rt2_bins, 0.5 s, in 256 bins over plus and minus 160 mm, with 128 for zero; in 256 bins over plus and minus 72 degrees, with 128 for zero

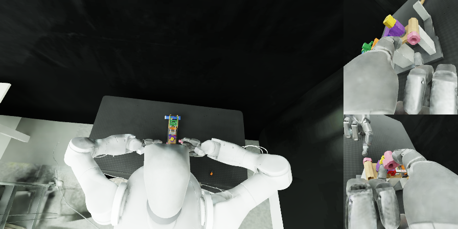R 356 -72 207, 24 97 -7, 30 -1 95, 19, tips -40 -83 194, -38 -109 194, -21 -77 97, -3 -80 91, 17 -87 79. L 356 70 107, 3 -100 -3, -4 3 -100, 33, tips -46 79 195, -43 120 195, -20 80 100, 0 82 92, 19 85 84. Camera 52 -12 1242, 43 2 -90, 10 -99 2

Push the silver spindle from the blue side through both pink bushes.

0 128 131 46 128 128 128 255 128 128 128 128 128 128 128 128 128 128 128 128 128 128 128 128 128 128 128 128 128 164 128 128 128 128 128 128 128 128 128 128 128 128 128 128 128
